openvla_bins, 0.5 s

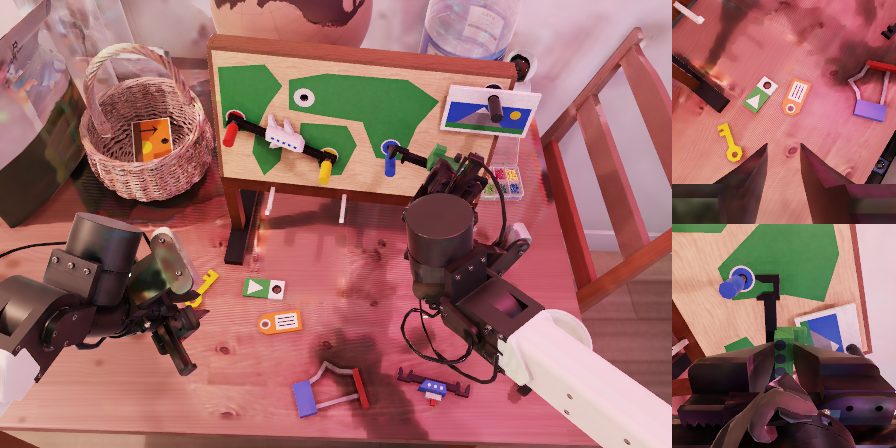R 126 -67 699, 12 -69 71, 36 -64 -68, 16. L -171 100 692, 40 11 91, 53 78 -33, 23. Camera 849, 3 -52 -85

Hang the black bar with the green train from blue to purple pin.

128 121 136 128 128 128 0 128 128 128 128 128 128 69
